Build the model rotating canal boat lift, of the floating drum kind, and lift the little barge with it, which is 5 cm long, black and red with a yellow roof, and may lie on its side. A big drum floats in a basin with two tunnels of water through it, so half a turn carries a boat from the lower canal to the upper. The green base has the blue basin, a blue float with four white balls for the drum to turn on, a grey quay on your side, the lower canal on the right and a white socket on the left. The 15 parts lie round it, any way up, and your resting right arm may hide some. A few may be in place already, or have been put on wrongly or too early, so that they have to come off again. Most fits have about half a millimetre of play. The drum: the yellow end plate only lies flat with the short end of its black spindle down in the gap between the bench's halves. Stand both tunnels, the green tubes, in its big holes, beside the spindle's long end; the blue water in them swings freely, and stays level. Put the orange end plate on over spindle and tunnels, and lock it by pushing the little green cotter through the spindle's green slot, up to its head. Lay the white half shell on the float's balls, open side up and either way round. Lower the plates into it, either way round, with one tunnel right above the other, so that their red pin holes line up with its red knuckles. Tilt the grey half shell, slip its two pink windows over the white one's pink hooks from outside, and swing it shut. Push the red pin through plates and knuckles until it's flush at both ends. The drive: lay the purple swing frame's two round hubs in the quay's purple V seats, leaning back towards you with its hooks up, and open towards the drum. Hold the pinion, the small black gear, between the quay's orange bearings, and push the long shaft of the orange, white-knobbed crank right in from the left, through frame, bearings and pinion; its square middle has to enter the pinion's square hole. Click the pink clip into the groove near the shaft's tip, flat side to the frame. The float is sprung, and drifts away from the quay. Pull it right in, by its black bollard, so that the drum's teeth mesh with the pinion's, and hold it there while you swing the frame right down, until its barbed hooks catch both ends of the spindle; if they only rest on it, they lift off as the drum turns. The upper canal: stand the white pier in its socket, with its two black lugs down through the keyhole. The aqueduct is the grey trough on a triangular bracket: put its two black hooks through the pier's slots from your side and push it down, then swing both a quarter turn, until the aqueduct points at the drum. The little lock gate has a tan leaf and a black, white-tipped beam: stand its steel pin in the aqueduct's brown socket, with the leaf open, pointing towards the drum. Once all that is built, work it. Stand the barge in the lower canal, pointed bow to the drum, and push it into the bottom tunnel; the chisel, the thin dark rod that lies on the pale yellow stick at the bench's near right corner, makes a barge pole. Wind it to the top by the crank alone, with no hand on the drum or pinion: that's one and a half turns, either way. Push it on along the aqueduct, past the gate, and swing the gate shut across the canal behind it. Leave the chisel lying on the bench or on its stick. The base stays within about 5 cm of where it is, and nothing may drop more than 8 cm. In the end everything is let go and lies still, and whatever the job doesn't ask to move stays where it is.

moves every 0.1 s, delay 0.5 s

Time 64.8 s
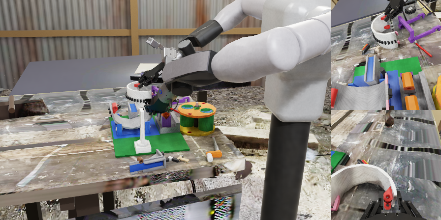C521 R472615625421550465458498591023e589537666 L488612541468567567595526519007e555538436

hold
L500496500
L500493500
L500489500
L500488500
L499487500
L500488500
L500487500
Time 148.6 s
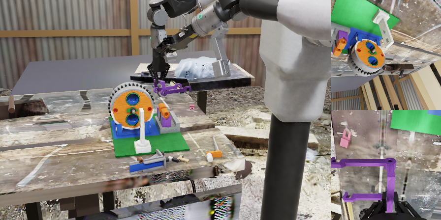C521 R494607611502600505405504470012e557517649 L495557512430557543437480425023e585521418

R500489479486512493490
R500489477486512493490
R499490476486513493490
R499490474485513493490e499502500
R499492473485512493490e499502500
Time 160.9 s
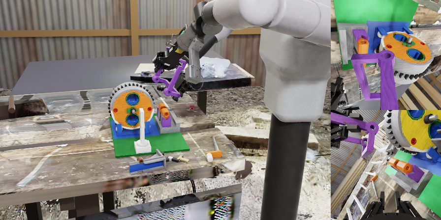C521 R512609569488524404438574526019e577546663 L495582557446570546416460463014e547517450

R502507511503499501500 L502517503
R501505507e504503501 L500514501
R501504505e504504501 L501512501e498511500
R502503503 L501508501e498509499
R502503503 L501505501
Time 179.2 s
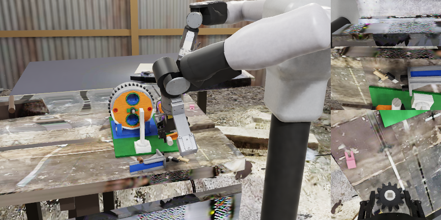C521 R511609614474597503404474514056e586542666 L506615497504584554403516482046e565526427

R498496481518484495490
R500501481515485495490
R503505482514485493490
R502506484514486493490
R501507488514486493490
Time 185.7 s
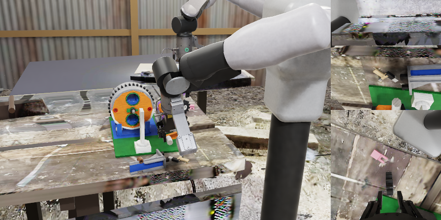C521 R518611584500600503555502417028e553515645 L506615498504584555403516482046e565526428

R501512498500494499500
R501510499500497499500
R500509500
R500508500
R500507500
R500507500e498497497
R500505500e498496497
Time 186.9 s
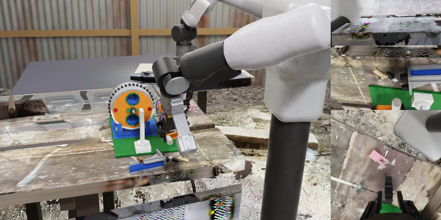C521 R518619584500600503561502421028e551519645 L506615498504584555403516482046e565526428

R500501501500500500485
R500501501500500500485
hold
hold
hold
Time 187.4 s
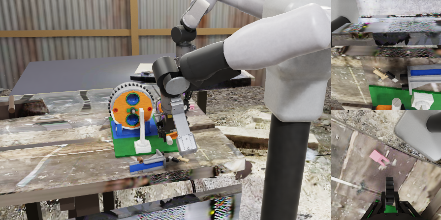C521 R517619584500600503561502421015e551518644 L506615498504584555403516482046e565526428

hold
R500489500
R500478500
R497460499499502504490
R496449498498504508490
R494443495497505510490
R493443493497505509490
R491443490497505509490
R490443488497505509490e517478500
R490445484497505509490e514477495
R488446480496505508490
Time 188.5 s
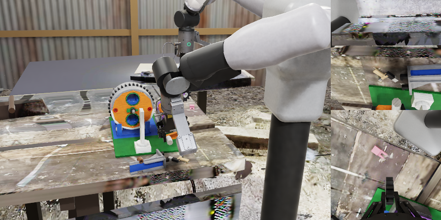C521 R518604583496600501558503418015e556510646 L506615498504584555403516482046e565526428

R485450475497507507490
R483453470497508507490
R483472467498508504490
R483489467499508501490
R486499471499507499490
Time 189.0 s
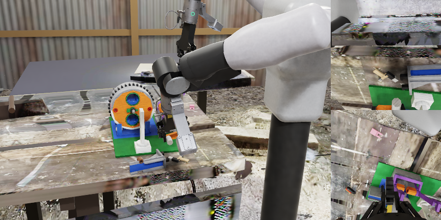C521 R515577576483599496549505413015e565498645 L506615498504584555403516482046e565526428

R489513476500506498490
R491525480500506496490
R493532482501505495490
R494534487501505495490
R496536491501504495490
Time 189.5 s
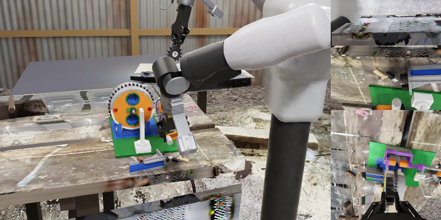C521 R507563561477597494535503407015e563487632 L506615498504584555403516482046e565526428

R496537493501504495490
R497536494501504495490
R498532497501503496490
R498526498501503496490
R499521499501502497490
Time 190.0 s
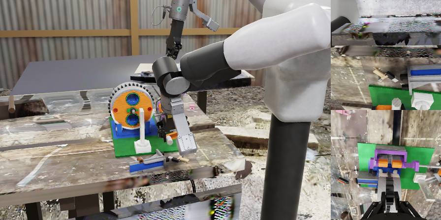C521 R503575552482598496526501404015e553488620 L506615498504584555403516482046e565526428

R499517498500502498490e490514499
R499510499e493511502
R499507499
R498507500
R498507500
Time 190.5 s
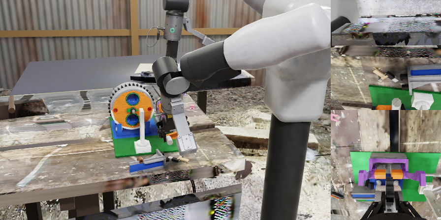C521 R502590550489599499521501402015e545494615 L506615498504584555403516482046e565526428

R498507500
R498507500
R498507500
R498506500
R499504500
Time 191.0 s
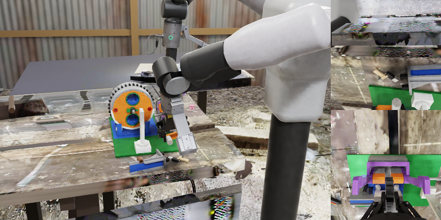C521 R501596550490600499520501402015e542498615 L506615498504584555403516482046e565526428

Re498505502
Re498504502
hold
hold
hold
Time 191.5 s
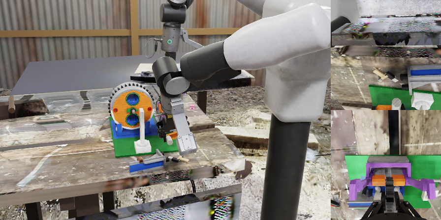C521 R500599550490600499520501402015e541499614 L506615498504584555403516482046e565526428

R498504500
R497510500
R498514499
R499515499
R498513500
R498511500e494512501
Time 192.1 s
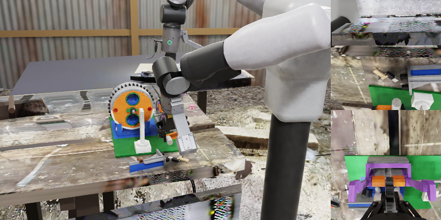C521 R500599550490600499520501402015e540501615 L506615498504584555403516482046e565526428

R499509500e495512501
R500506499
R499505499
R498505499
R499506499
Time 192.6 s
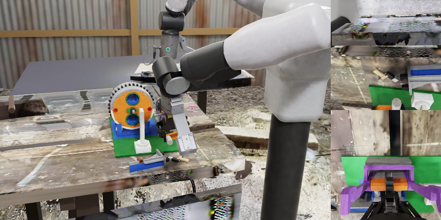C521 R499605550490599499520501402015e539504614 L506615498504584555403516482046e565526428

R499507500
R500505500
R500502500
hold
hold
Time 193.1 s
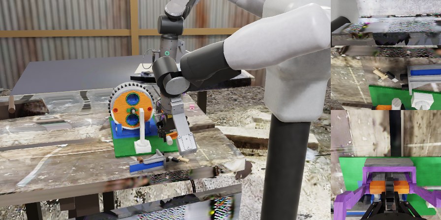C521 R498608550490600499519501402015e537507614 L506615498504584555403516482046e565526428

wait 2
R501501500 L499499506
R502502500 L497499511
R502502500 L498499510
L498500510
L498500513
L498500511
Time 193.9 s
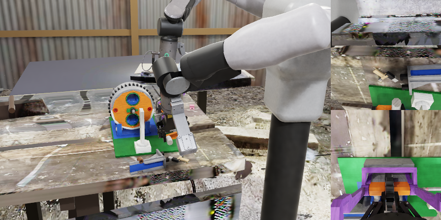C521 R498609550490600499519501402015e537508614 L506615498504584555403516482046e565526428

L498500510
L498500512
L498499510
L498499511
L497500513
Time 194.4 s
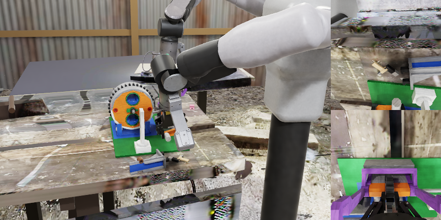C521 R498610550490600499519501402015e537508614 L504615504504584555403516482046e562526430

L498500510
L498500510
L497500512
Re499505502 L498499510
Re499505502 L498499510
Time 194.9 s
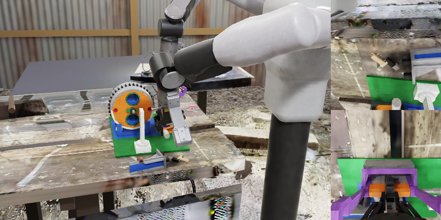C521 R499610550490600499519501402015e537508614 L503614509504584555403516482046e559527432

L497499512
L497498512
L498499510
L498499510
L498499511
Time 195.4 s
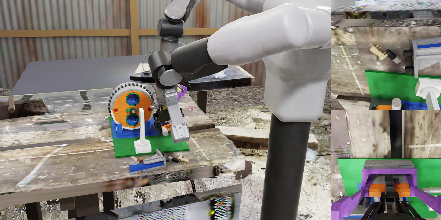C521 R499610550490600499519501402015e537508614 L503615514504584554403516482046e556527435

L497498512
L497497513
L497498512
L498498509
L498498509
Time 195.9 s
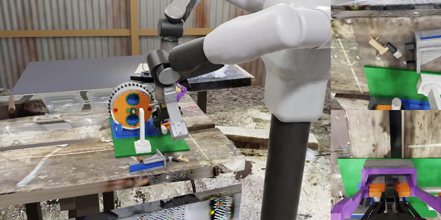C521 R498610550490600499519501402015e536509615 L502615517504584554403517481046e554527437

L498498511
L498498512
L498498511
R500500500 L500500500500500500490
L500500500
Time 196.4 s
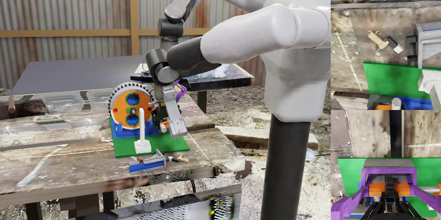C521 R498610550490599499519501402015e536509615 L501615520504584554403517481046e553527439

L501500496
L501500496
L501500497
L501500498
L500500498
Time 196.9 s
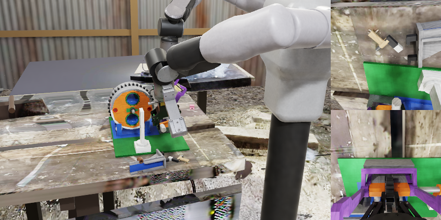C521 R498610550490599499519501402015e537509615 L501615520504585553403517481046e552528439

L500500498
hold
L501498497499500499490
L501497495498501498490
L501498496
L501500498
L501500498
L501500498
L501501498
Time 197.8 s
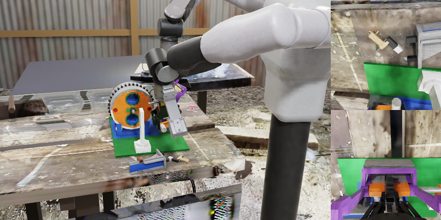C521 R498610550490600499519501402015e537509615 L501615520505585553403518481046e553527439

L501501498
L501501498
L501501498
L501501498
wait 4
L500501500
L500501502
L500501504
L499501505
L499500507
L499500506
L499500505
L499499504
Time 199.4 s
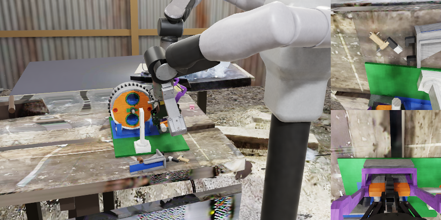C521 R498610550490600499519501402015e537509615 L501614519506585552403518481046e552527439

L499499504
L499499503
L499499503
L499499503
L499499503
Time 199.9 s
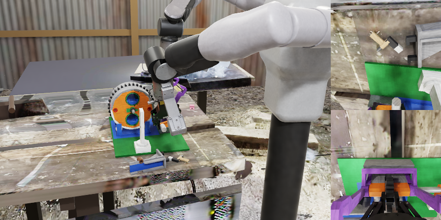C521 R498610550490600499519501402015e537509615 L501615520506586551404519481046e552527440

L499499503
L499499503
L499499503
L499499502
L499499502
L499499502
hold
hold
hold
hold
L500498500
L500498500
L499497501
L499497502
L499497502
L499497501
L499497501
L500497501
L500498500
L500498500
L500498500
L500498500
L500498500
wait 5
L499499502
L499500504
L499500505
L498500507
L498500506
L499500505
L499500503
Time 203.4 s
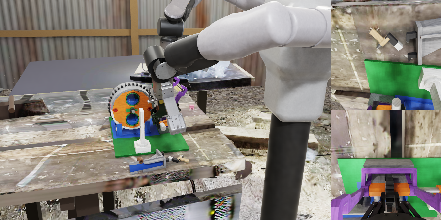C521 R498610550490600499519501402015e537509615 L501614521506585552404518481046e551527441

L499500502
L499500502
L500500502
L500500502
hold
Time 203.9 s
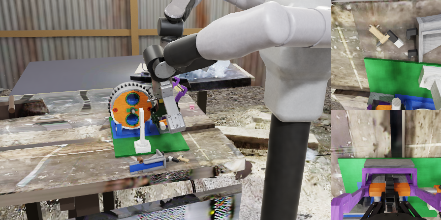C521 R498609550490600499519501402015e537509615 L501614522506586551404518481046e550527442

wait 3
L499501502
L499503503
L499502505
L499502505
L499502504
L499502503
L499502503
L499501504
L499501504
L499501503
hold
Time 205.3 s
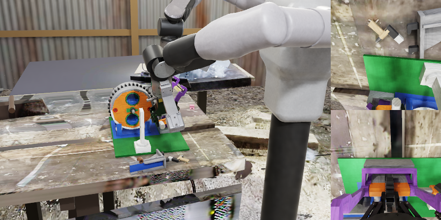C521 R498610550490600499519501402015e537509615 L500614525506585552404518481046e549527443

hold
hold
hold
hold
hold
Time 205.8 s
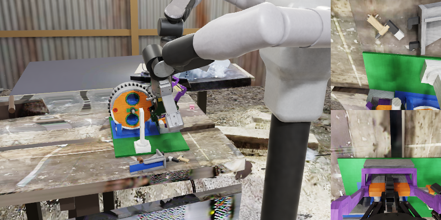C521 R498610550490600499519501402015e537509615 L500614526506585552403518481046e549527444

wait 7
L500501500
L500501502
R500500500500500500514 L500501502
R500500500500500500507
hold
hold
hold
hold
R500494501
R500490500
R500488500
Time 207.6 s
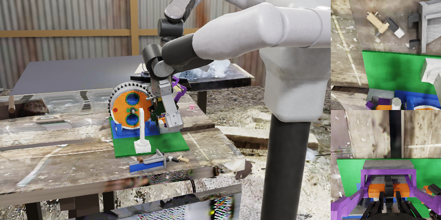C521 R499610550491600499519500402022e537509615 L500614527506585552403518481046e548527444

R500488500
R500489500
R500492500
R500493500 L500500500
R501492500 L500500501
R500492500 L499500502
R500493500 L499500502
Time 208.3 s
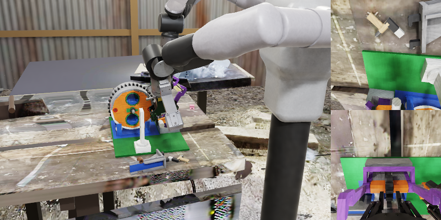C521 R499606550491600499519501402022e538507615 L500614527506585552403518481046e548527444

R500494500
R500494500e503492497 L500500501
R500494500e504491497 L500500502
R500494500
R500495500 L499500502
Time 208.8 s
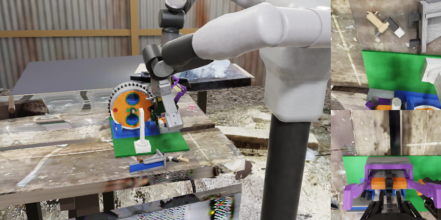C521 R499602550490600499519501402022e539505616 L500614528506585552403518481046e548527444

R500495500
R500495500
R500497500 L499500502
L499500504
L499500505
